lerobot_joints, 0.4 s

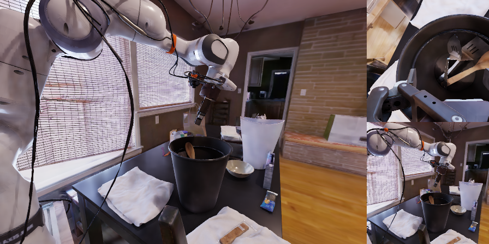R joints -20 22 3 -78 2 77 35, 541 -156 373, -37 17 -91, 74 65 -18, 89. Camera 89 -526 510, 70 69 -22, 70 -71 1
{"j1.pos": -20.0, "j2.pos": 22.1, "j3.pos": 3.2, "j4.pos": -77.8, "j5.pos": 1.7, "j6.pos": 76.5, "j7.pos": 35.4, "grip.pos": 100}

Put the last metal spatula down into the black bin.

{"j1.pos": -20.3, "j2.pos": 22.3, "j3.pos": 3.9, "j4.pos": -77.5, "j5.pos": 1.7, "j6.pos": 76.3, "j7.pos": 36.3, "grip.pos": 100}
